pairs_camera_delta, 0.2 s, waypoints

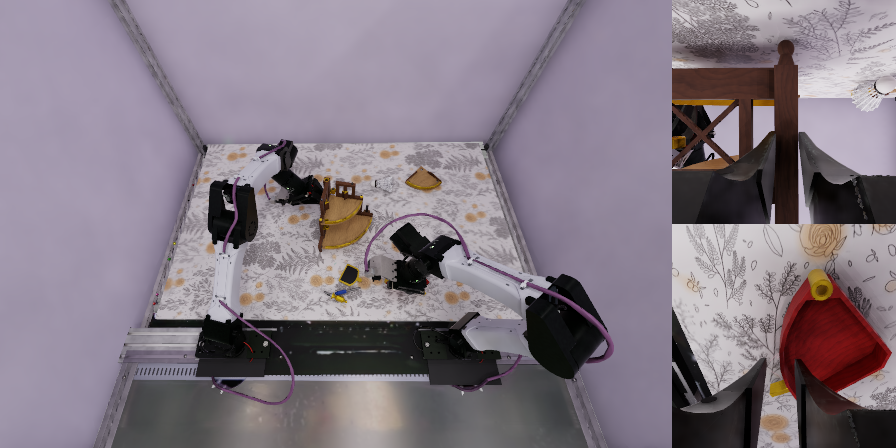R 206 183 841, -24 48 84, 9 -85 51, 24. L -36 -77 951, 64 51 58, 20 -84 51, 18. Camera 858, -2 -51 -86

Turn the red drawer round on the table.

R: position x=-3 y=+3 z=+8 rotation rx=-0.1 ry=+0.0 rz=-0.2 grip=+1 | L: position x=+0 y=+1 z=+0 rotation rx=+0.3 ry=+0.1 rz=+0.2 grip=-18
